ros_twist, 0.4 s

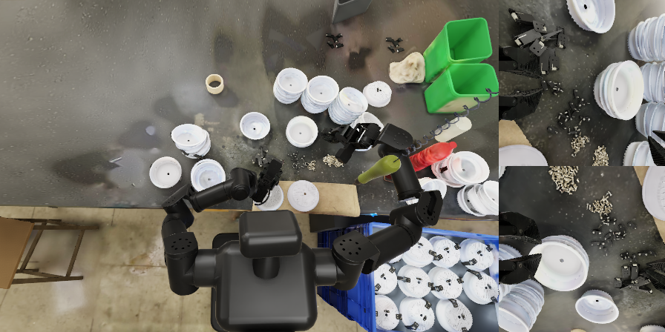R 538 -314 137, 37 41 -83, 45 70 55, 17. L 413 -97 43, 60 -35 -72, -53 -84 -3, 17. Camera 58 48 1215, 30 -1 -95, -2 -100 1

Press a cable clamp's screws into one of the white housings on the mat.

right_twist: {linear: {x: 0.000, y: 0.000, z: 0.000}, angular: {x: 0.00, y: 0.00, z: 0.00}}
right_gripper: {position: 0.018}
left_twist: {linear: {x: -0.032, y: -0.024, z: -0.002}, angular: {x: 0.00, y: 0.12, z: -0.02}}
left_gripper: {position: 0.017}
